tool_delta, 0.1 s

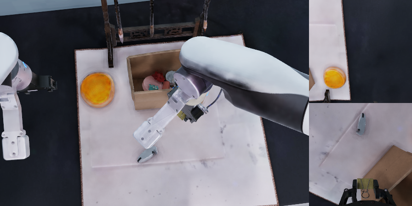R 64 849 295, -8 100 6, -71 -10 70, 34. L -263 801 332, -1 97 22, -100 1 -10, 44. Camera 999, 0 94 35, 100 0 0

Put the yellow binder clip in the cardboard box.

R478524486497498481466 L500500500500500500499
